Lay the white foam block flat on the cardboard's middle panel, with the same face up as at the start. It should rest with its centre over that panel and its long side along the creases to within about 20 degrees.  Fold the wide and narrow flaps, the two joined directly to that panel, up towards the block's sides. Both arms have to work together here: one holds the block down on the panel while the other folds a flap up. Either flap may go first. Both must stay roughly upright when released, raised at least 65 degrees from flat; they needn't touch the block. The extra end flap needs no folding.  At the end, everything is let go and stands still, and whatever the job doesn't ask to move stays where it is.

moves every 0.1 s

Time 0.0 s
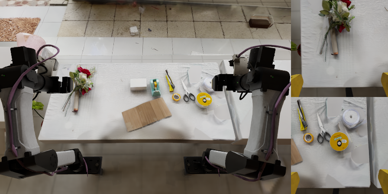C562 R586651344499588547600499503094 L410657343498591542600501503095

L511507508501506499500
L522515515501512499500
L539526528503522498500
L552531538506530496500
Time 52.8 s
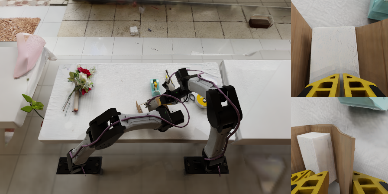C562 R523716352434573484568568529022 L509720340477577559592497540004

R478466496501501505500 L487515492493500506500
R484467500502501505500 L487515492493500506500
R486468501503501505500 L487515492494500507500
R485469501503501505500 L487514492494500507500
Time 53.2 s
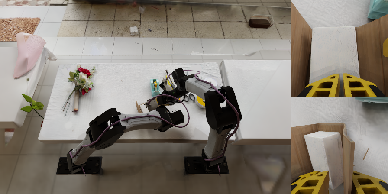C562 R520714351434573482568568527022 L509720340477577559592497540004

R484469501504501505500 L487514493494500507500
R485469501504500505500 L487515492493500506500
R488471503504500505500 L487515492493500506500
R490472504504500505500 L487515492494500506500
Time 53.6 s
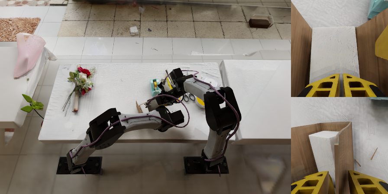C562 R518713350434573482568568527022 L509720340477577559592497540004

R492473504505500505500 L487514492494500507500
R492473504505500505500 L487514493494500506500
R492473504505500505500 L487514493493500506500
R492473503505500505500 L487515492493500506500
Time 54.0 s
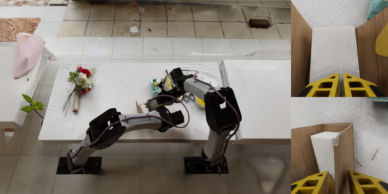C562 R518711350433572483567569527022 L509720340477577560592497540004

R493476503504500504500 L488514492493500506500
R495483502502500503500 L488515492493500506500
R498494500 L488514492493500506500
R501502498 L488514492493500506500
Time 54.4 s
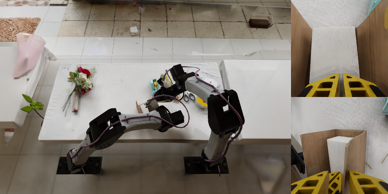C562 R516705352430570487565570531022 L509720340477577560592497540004

R501504497 L488514492493500506500
R501504498 L488514492493500506500
R501504499 L487514492493499506500
R501504499 L487514492493499506500
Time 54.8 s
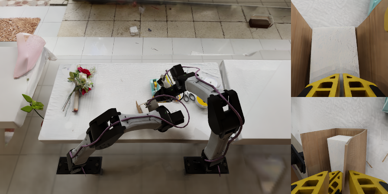C562 R516705351430570486565570530022 L509720340477577560592497540004

R501504499 L487514493493500506500
R501504500 L488514492493500506500
R501504500 L488515492493500506500
R501504500 L488514492493500506500
R501503500 L488514492493500506500
R501503500 L488514492493500506500
R501503500 L488514492493500506500
R501503500 L487514492493500506500
R501502500 L488514492493500506500
L488515492493500506500
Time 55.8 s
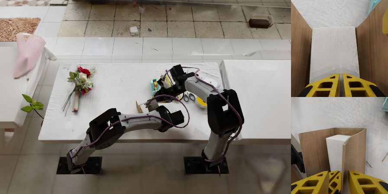C562 R516706351430570485565570529022 L509720340477577560592497540004

L487514492493499506500
L487514493493499506500
R503496501 L488514493493500506500
R506491503 L488514492493500506500
R510477505 L488514492493500506500
R512464508 L488514492493500506500
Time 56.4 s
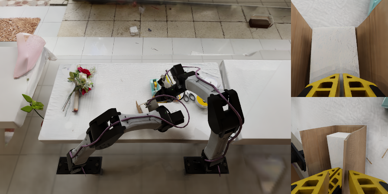C562 R517704351431571484565570529022 L509720340477577560592497540004

R522460509502500501516 L490508495495500505500
R529462505502499501516 L493502498497500503500
R536465500500499501529 L496493500498500502500
R538465498501498501520 L498484502500500500500
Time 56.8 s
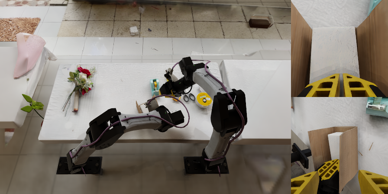C562 R526696356432571486567569528052 L509720340476577560592497540004

R534466496501498502523 L498467498
R529469494501497502513 L497450495
R517476492501497502507 L493436493
R507481492501497502500 L489426491502500497500
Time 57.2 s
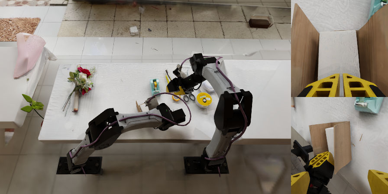C562 R535690356432572485567569528069 L508713338474578557592501540004

R501486493501498502500 L485431490502500497507
R500487495502499502500 L483441490503500498507
R499487497503499502500 L483455490502500498523
R499487498503500502500 L484463490502500499520
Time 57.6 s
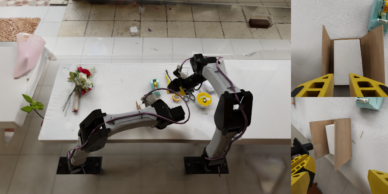C562 R535690355432572484566569529069 L504700335475578557592500540023

R499487498502500502500 L483466489502500498530
R499489499502500502500 L482467489503500498520
R499493500 L481468489503500498527
L483468490503500498517
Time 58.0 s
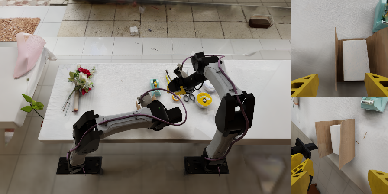C562 R535687354431571485565570530069 L500695332475578557592500540060

L487473493503500498509
L491477496503500498500
L493481499503500498500
L495482500503500497500
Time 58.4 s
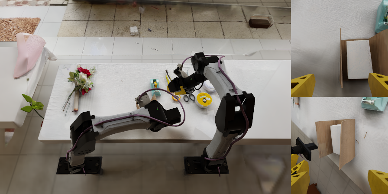C562 R535687354431571485565570530069 L498694331474578557592501540064

L495482500503500497500
L495482500503500497500
L496484501503500497500
L497489501
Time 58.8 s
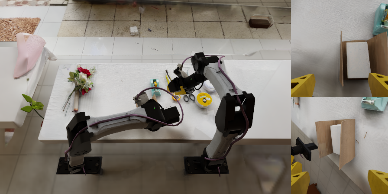C562 R535687354431571485565570530069 L497690330477578558592497540064

L499496502
hold
L500500502
hold
hold
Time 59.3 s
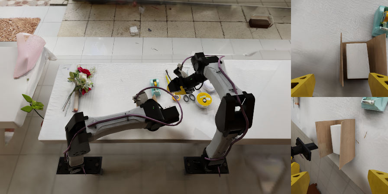C562 R535687354431571485565570530069 L497689331477578559592497540064

hold
hold
hold
hold
L501502500
L501502500
L501502500
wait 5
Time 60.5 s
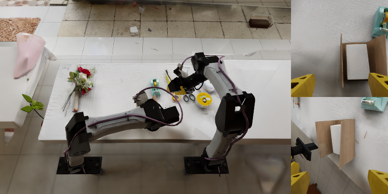C562 R535687354431571485565570530069 L497689331477577559592497540064

hold
hold
hold
hold
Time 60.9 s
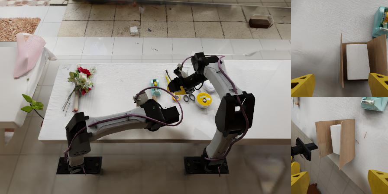C562 R535687354431571485565570530069 L497689331477577559592497540064

hold
hold
hold
hold
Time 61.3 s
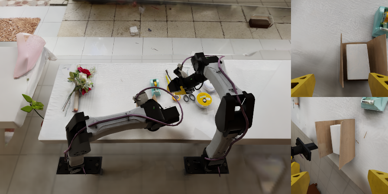C562 R535687354431571485565570530069 L497689331477577559592497540064

hold
hold
hold
hold
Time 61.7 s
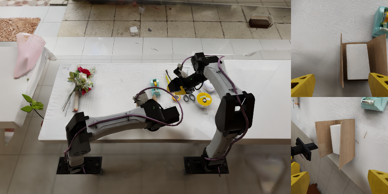C562 R535687354431571485565570530069 L497689331477577559592497540064

done
